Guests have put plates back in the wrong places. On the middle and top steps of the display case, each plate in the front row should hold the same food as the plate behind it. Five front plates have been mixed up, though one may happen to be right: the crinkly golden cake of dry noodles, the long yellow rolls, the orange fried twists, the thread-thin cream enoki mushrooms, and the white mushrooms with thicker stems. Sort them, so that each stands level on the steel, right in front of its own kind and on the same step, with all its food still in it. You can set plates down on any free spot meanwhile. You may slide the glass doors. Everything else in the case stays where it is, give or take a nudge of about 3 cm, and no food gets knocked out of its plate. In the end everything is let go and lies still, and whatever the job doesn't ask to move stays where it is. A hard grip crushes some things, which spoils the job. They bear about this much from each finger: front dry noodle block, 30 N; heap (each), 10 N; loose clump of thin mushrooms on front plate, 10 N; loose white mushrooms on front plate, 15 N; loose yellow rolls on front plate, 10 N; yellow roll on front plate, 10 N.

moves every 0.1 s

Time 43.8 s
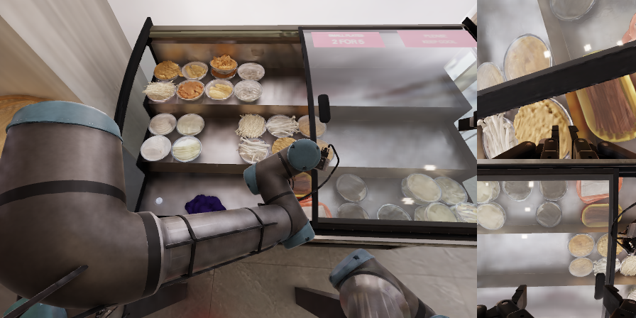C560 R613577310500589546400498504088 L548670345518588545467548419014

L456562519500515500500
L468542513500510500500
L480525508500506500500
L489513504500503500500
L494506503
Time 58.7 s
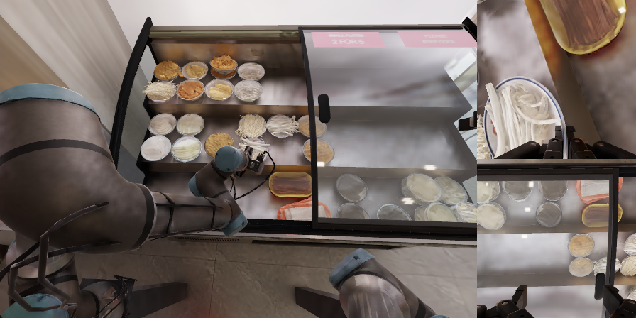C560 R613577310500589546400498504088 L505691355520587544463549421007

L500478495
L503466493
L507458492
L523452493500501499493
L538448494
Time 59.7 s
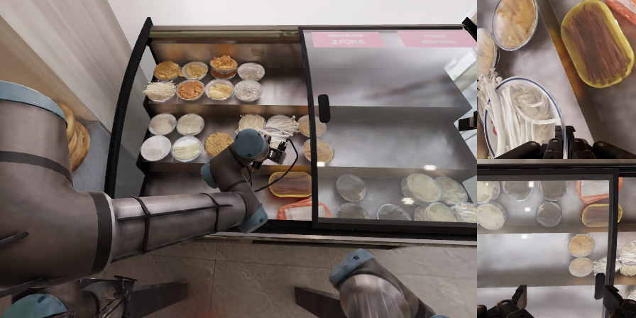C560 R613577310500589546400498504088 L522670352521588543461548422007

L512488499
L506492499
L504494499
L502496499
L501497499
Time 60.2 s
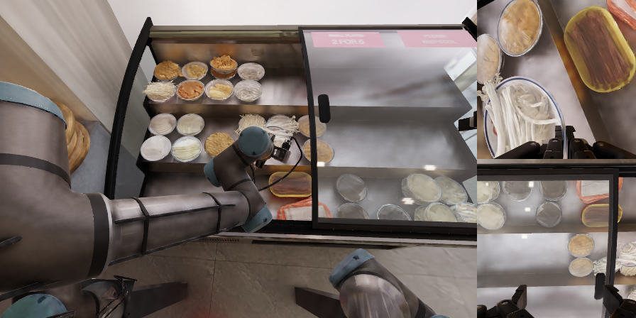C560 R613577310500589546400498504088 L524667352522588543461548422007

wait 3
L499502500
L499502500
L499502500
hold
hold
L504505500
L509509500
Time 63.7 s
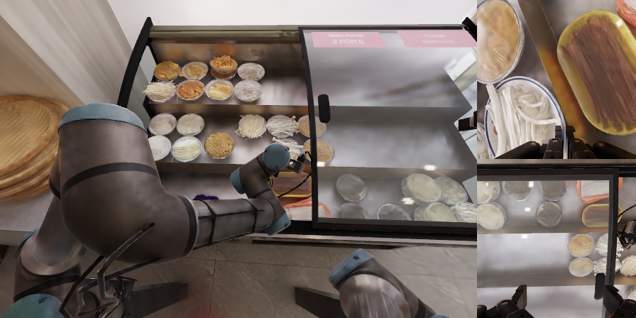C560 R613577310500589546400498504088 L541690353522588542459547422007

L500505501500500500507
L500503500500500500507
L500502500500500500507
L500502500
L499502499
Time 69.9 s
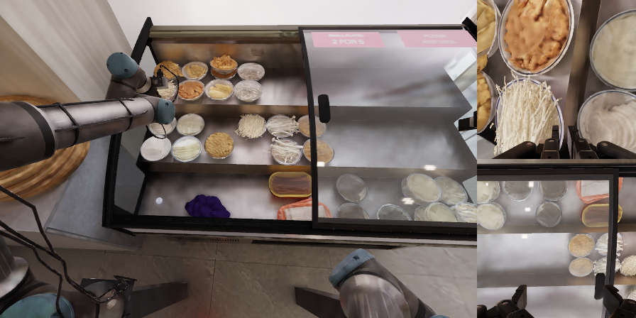C560 R613577310500589546400498504088 L404660420493588548511548413013

L497517510
L497518511
L498516510
L498514509
L499509507500500500486
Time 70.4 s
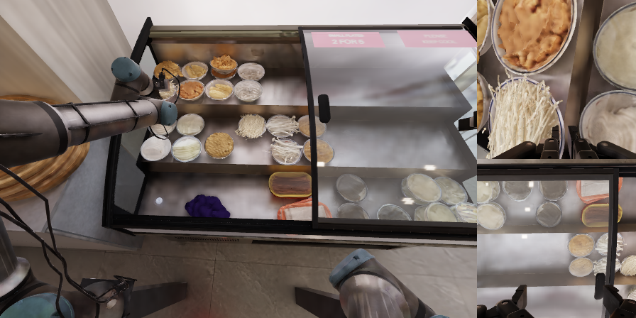C560 R613577310500589546400498504088 L403665423493588548511548413013

L499506505500500500486
L499503503500500500486
L499501502
L499500502500500500493
L499500501500500500494
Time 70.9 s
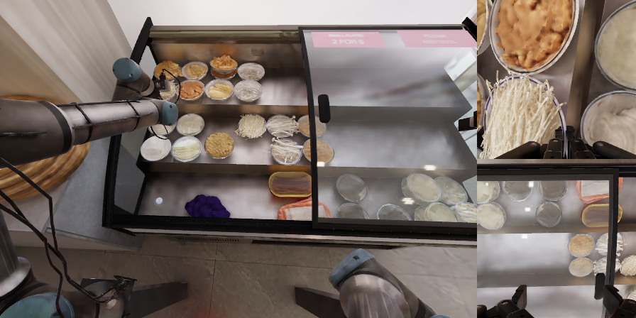C560 R613577310500589546400498504088 L403666424493588548511548413006

L499497500500500500494
L499495499
L500486497
L500478495
L503467493
L507460490
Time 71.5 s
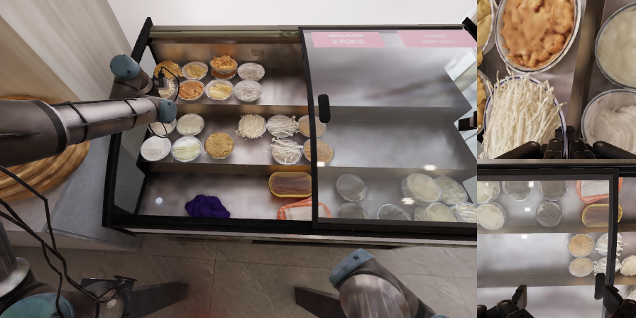C560 R613577310500589546400498504088 L403662423493588547511548413006

L519455484501501499494
L530452478501502499494
L540451472501503500494
L548450467501504500494
L553450464500505500494
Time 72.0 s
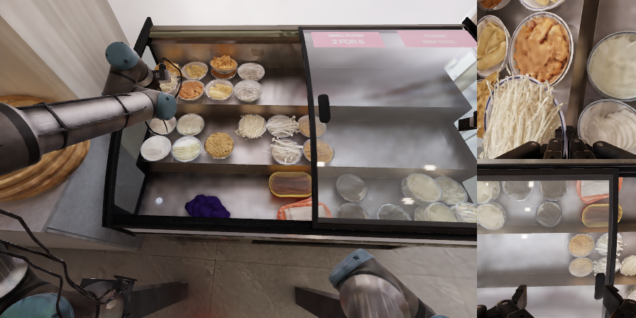C560 R613577310500589546400498504088 L410650417494588548510548413006

L556450462500505500494
L558451460500505500494
L559451459500505500494
L545462469501504500494
L531473478
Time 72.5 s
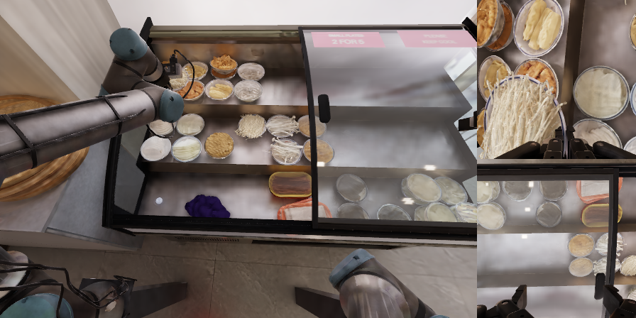C560 R613577310500589546400498504088 L428635406497588548505548412006

L518484487
L509491493
L504494496
L502496498
L501497499
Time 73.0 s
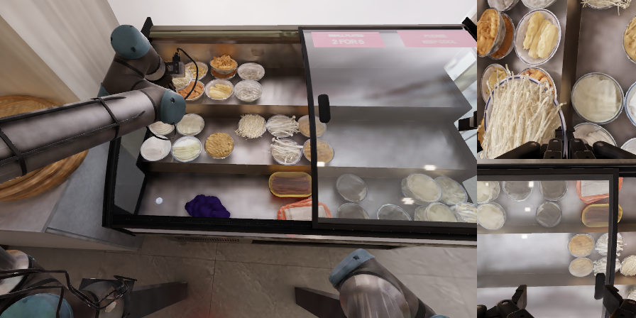C560 R613577310500589546400498504088 L432632403497587549504549413006

hold
hold
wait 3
L513508496
L547526485499503499494
L595552465498506499494
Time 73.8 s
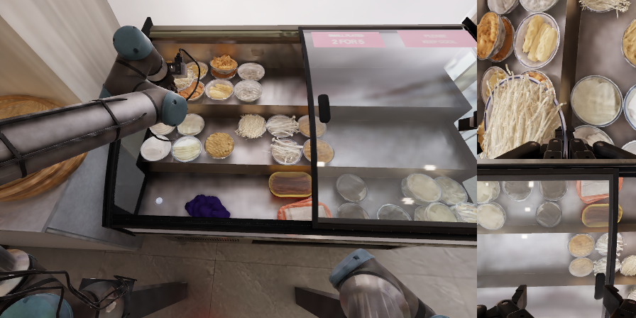C560 R613577310500589546400498504088 L436634402498587549504549413006

L589550467498506499494
L625571443497509499494
L597556452498507500494
L624573425498510500494
L594557439499508500494
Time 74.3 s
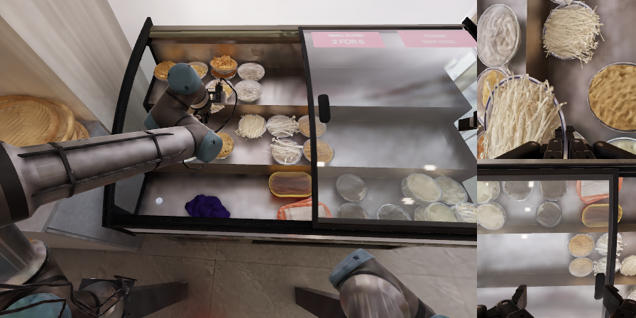C560 R613577310500589546400498504088 L468652388502588547497547412006

L613571413498510500494
L584555431499508500494
L594564411499509500494
L568548432499507500494
L568551423499507500494
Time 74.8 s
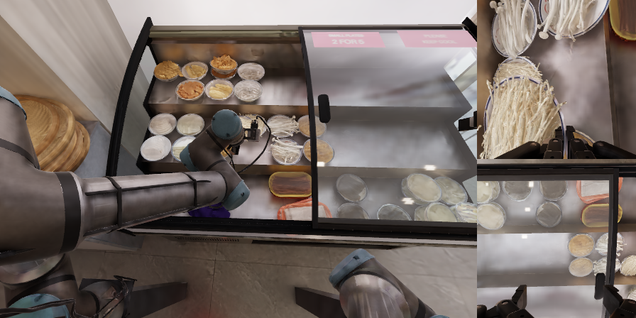C560 R613577310500589546400498504088 L495668367506589545490546412006

L555542433499506500494
L539532450500505500494
L525521467500503500494
L513512482
L506507491
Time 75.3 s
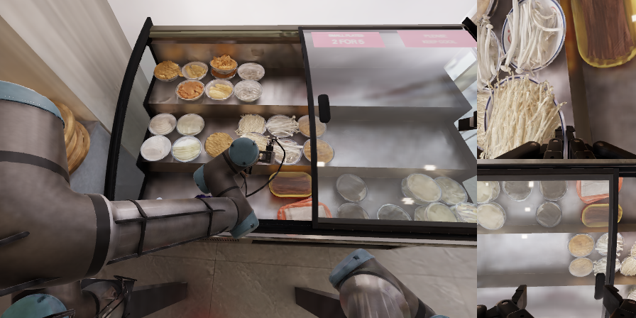C560 R613577310500589546400498504088 L508678351509589545485546412006

L503504496
L501503498
L500502499
hold
hold
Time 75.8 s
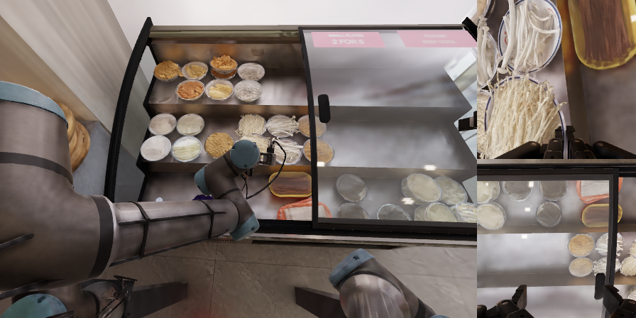C560 R613577310500589546400498504088 L508678350509589545485545412006

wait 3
L500506502
L500511504
L500517505
L501520506
L501521506501500499494
L501522506
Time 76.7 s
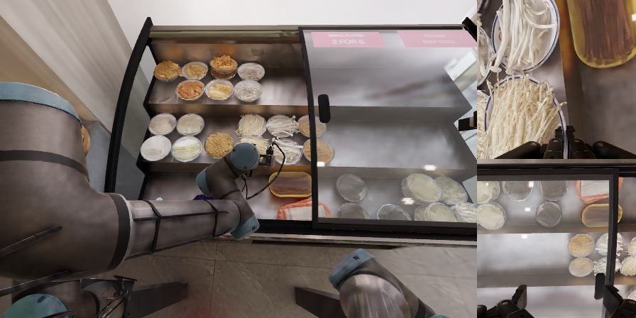C560 R613577310500589546400498504088 L508684351509589545485546412006

L501522506
L500520506
L500519506
L500515505
L501512504
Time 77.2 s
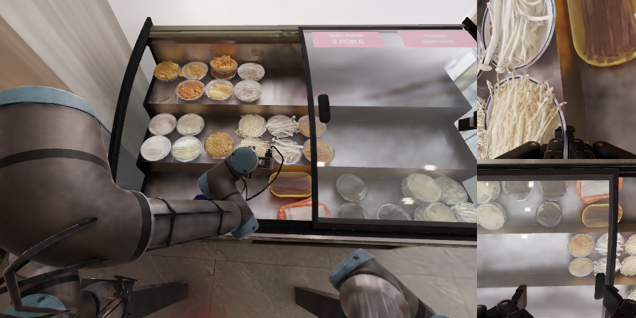C560 R613577310500589546400498504088 L508690353509589545485546413006

L501508503500500500514
L501505501500500500508
L500502500500500500508
L500501500500500500508
hold
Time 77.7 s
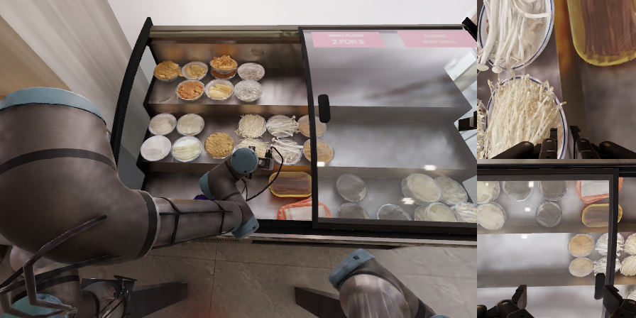C560 R613577310500589546400498504088 L508691353509589545485546413015

L500501499
L499494496
L498487492
L497474486
L497462481
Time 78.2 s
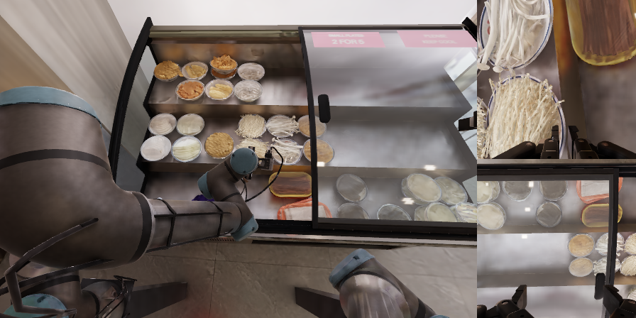C560 R613577310500589546400498504088 L508689352509589545485546413014

L492459484500501500500
L489460488500502500500
L480462494500504500500
L473465498501506500500
L477474500500505500500
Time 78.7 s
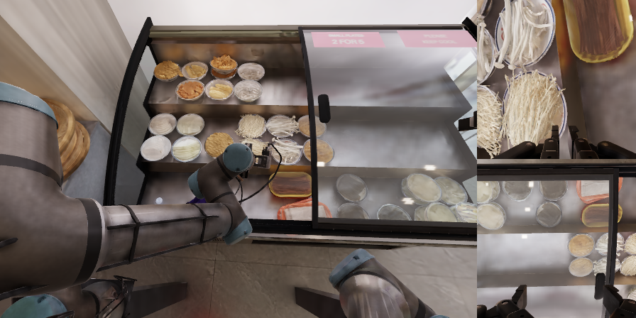C560 R613577310500589546400498504088 L504677348510589545483546413014

L483482501500504500500
L490489501
L495494501
L498496501
L499497500
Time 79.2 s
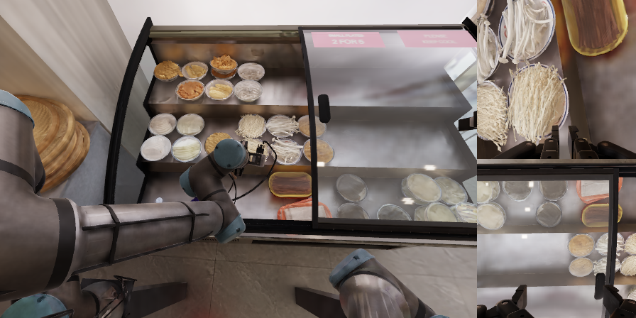C560 R613577310500589546400498504088 L500674349511589545480546414014

L500498500
hold
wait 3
L495502502
L482506508500503500500
L463512514500507500500
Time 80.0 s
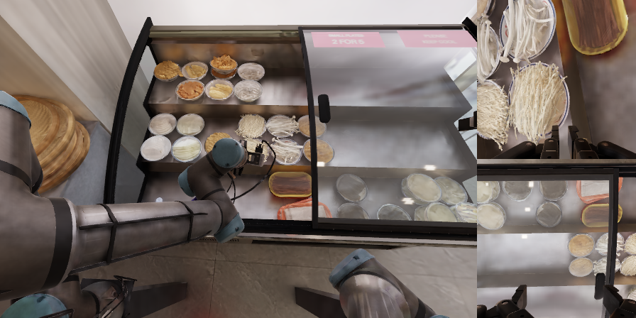C560 R613577310500589546400498504088 L500674349512589545480546414014

L442517520500512501500
L424520523500516501500
L413521522501518501500
L411519519502518500500
L419516514503517500500
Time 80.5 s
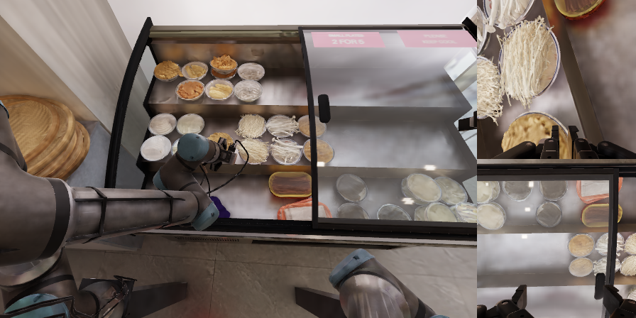C560 R613577310500589546400498504088 L477679356519588543467547418014

L436512509503513500500
L457508505502509500500
L474505502501505500500
L486503500501503500500
L493502500
